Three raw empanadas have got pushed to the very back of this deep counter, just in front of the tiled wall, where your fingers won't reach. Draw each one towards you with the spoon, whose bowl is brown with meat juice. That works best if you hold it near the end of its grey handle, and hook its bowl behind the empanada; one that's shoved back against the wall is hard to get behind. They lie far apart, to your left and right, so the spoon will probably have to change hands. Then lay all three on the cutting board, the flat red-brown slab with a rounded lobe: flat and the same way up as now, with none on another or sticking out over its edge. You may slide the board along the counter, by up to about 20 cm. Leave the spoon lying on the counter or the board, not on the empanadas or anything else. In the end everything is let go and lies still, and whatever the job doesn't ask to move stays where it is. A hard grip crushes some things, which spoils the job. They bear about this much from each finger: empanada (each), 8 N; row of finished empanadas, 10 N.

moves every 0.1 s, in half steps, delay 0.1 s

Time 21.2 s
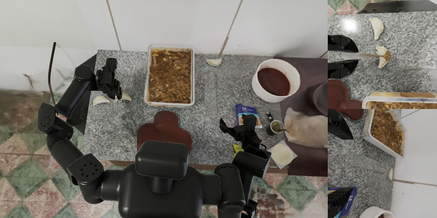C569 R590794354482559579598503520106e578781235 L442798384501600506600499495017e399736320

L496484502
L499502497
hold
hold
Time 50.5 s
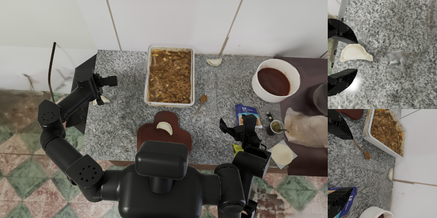C569 R590794354482559579598503520106e578781235 L412832394500600500520500402062e396733319

L487502509
L491502506
L491502506
L491502506500496500500
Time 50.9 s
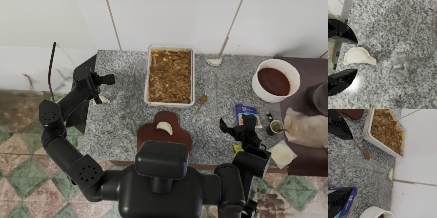C569 R590794354482559579598503520106e578781235 L410832396500600500521500402062e397733320

L491502506
L492502505
L496502502
hold
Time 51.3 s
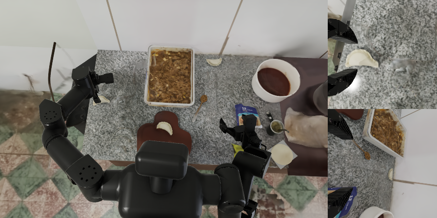C569 R590794354482559579598503520106e578781235 L408832397500600500523500403062e398734320

hold
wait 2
L505524496500502500500
L509544494501506498500
L508550491
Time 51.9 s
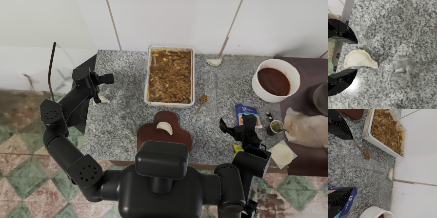C569 R590794354482559579598503520106e578781235 L409837397501600500520500402062e399736321

L500544496
L501532498
L498522499
L497510501500500500495
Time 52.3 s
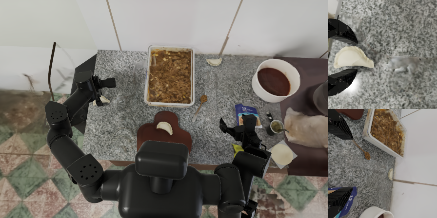C569 R590794354482559579598503520106e578781235 L409843396501600500520500402062e401739321

L500504500500500500495
L500500500500500500495
L500500500500500500495
L500500500500500500495
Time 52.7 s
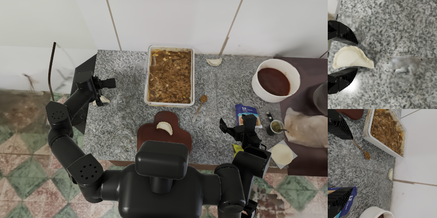C569 R590794354482559579598503520106e578781235 L409843396501600500520500402056e402739321

L500500500500500500495
L500500500500500500495
L500500500500500500495
L500500500500500500495
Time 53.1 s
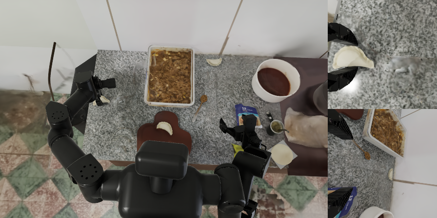C569 R590794354482559579598503520106e578781235 L409843396501600500520500402050e402739321

L500500500500500500495
hold
hold
L500500500500500500508
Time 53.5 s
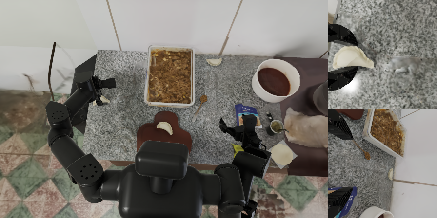C569 R590794354482559579598503520106e578781235 L409843396501600500520500402049e402739321

L500498500
L500496500
L500492500
L499488502
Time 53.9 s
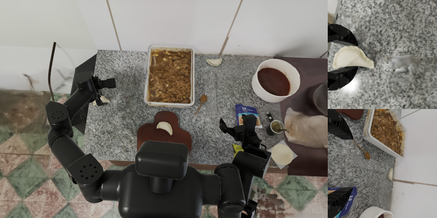C569 R590794354482559579598503520106e578781235 L410843396501600500520500402049e401738321

L499478502
L499468502
L500458504
L500450504
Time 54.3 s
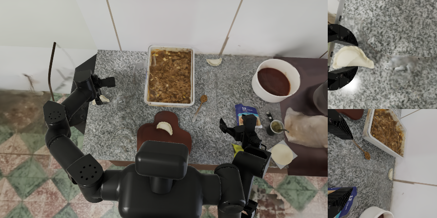C569 R590794354482559579598503520106e578781235 L410838396501600499520499402049e399736320

L498468503
L498488503
hold
hold
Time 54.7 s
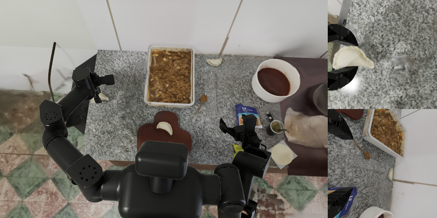C569 R590794354482559579598503520106e578781235 L410834396500600500518500402049e396734319

L520496484502514501500
L541494467500528500500
L554494457500536500500
L554494457500536500500
L554494457500534500500
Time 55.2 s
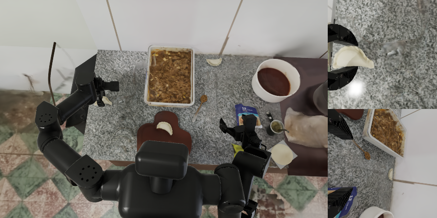C569 R590794354482559579598503520106e578781235 L419833388500600500498500400049e393732316

L554494457500534500500
L554494457500536500500
L554494457500536500500
L553494455498536499500
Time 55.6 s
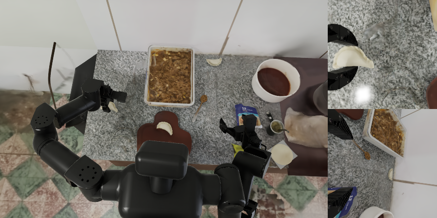C569 R590794354482559579598503520106e578781235 L431832378500600500469500405049e390731313

L553494455498534499500
L552494457500534500500e495508490
L554494457500536500500e497510491
L556498453499534497500
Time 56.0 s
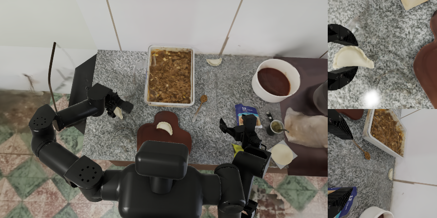C569 R590794354482559579598503520106e578781235 L442830370500600500446500416049e389731312

L555498455501534498500
L552500453500536500500
L554500454497536501500
L554498457500534500500
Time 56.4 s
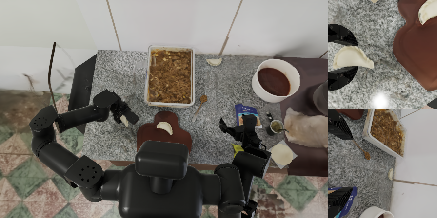C569 R590794354482559579598503520106e578781235 L451831361500600500429499430049e389732312

L554498457500534500500
L555500455498536499500
L556500458500536500500
L552500457500536500500
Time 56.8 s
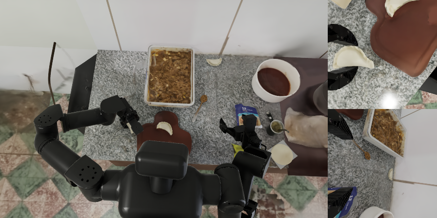C569 R590794354482559579598503520106e578781235 L463831351500600500412500452049e393733315

L555502455500536500500e518518512
L553502455500534500500e520520513
L558502451499534497500
L554502457498536499500
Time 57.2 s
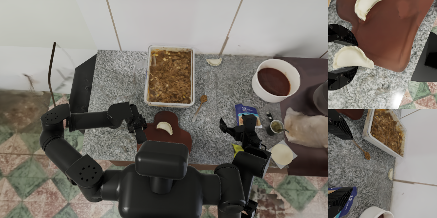C569 R590794354482559579598503520106e578781235 L473831344500600501404500473049e397736319

L554504454497536501500
L549504460500532500500
L543502463500528500500
L533502471500522500500
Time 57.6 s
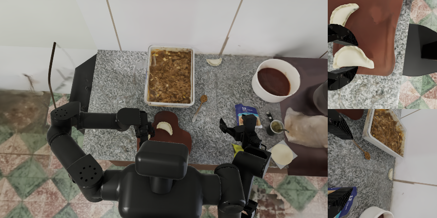C569 R590794354482559579598503520106e578781235 L483832335500600499400500496049e403738323

L523512484501516498500
L514520490500510500500
L508522491499506502500
L510518492500506500500e510518499
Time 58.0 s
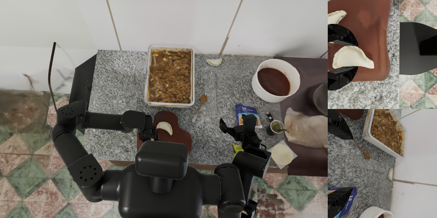C569 R590794354482559579598503520106e578781235 L486834332499600500400499504049e406739325

L507514493e505516496
L505512496
L503512499
L502514501
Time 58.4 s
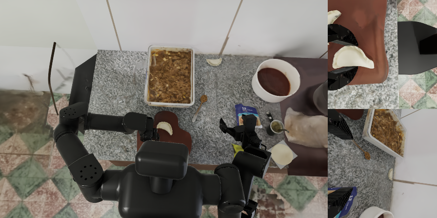C569 R590794354482559579598503520106e578781235 L487837332500600500400500506049e408742324

L501514498
L501512498
L501506498
hold
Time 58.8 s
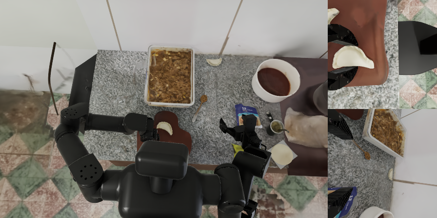C569 R590794354482559579598503520106e577781234 L487839332500600500400500506049e408742324

hold
hold
R478516508503510499481 L502502501500500500514
R458530513508520498481 L500502500500500500514
R455522507505510503465e452498474 L500500500500502500510e500500500
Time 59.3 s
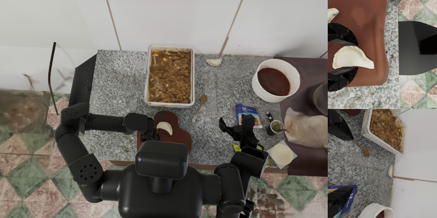C569 R586797356490556582599501512089e573782233 L487839332500600500400500506060e408742324

R477510499501502503473e503492485 Le500500500
R504500498499500497484e518492490 Le500500500
R481516504504510498495
R482516505504512498500e477494480 Le500500500
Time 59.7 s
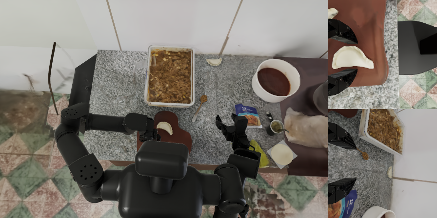C569 R585798357495555584600498507068e570781230 L487839331500600500400500507061e408742324

R472514499e504492486 Le500500500
Re522494492 Le500500500
R482518505504510498500
R482518505504510498484e486492481 Le500500500
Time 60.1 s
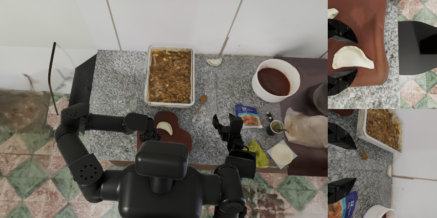C569 R583800358499553585600498502068e568780227 L487839332500600500400500507061e408742324

R473516497498500506484e508494488 Le500500500
R481518504503510499488 L498470499
R485518505502510497500e495492485 L498470499e492488502
R475516498e515492491 L505484503e496492502
